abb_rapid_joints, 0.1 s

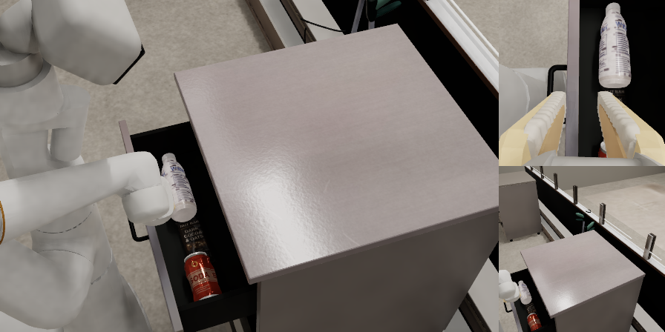R joints -19 -29 54 138 57 51 -86, 186 -7 -90, 4 49 -87, 100 -4 3, 35. Camera 111 -797 1018, 22 58 -78, 93 -36 0
MoveAbsJ [-19.3,-29.0,53.8,138.4,56.8,50.9,-85.8], vmax, fine, tool0;
g_MoveTo 35.1;

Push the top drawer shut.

MoveAbsJ [-19.9,-30.0,52.6,139.0,56.5,52.2,-86.5], vmax, fine, tool0;
g_MoveTo 27.6;
